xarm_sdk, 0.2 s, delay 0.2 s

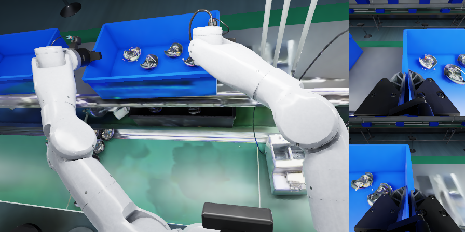R 676 75 386, 76 -3 -65, -4 -100 0, 5. L 643 554 393, 77 2 -64, 3 -100 0, 4. Camera 7 0 987, 49 26 -83, 14 -97 -22
right.set_servo_cartesian([676.0, 74.7, 385.8, -179.9, -49.7, -2.3])
right.set_gripper_position(52)
left.set_servo_cartesian([643.4, 554.0, 392.6, -179.9, -50.3, 1.3])
left.set_gripper_position(46)

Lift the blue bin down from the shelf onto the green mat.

right.set_servo_cartesian([659.6, 97.9, 387.8, -179.9, -50.1, -2.3])
right.set_gripper_position(0)
left.set_servo_cartesian([628.9, 574.5, 392.5, -180.1, -50.4, 1.6])
left.set_gripper_position(0)
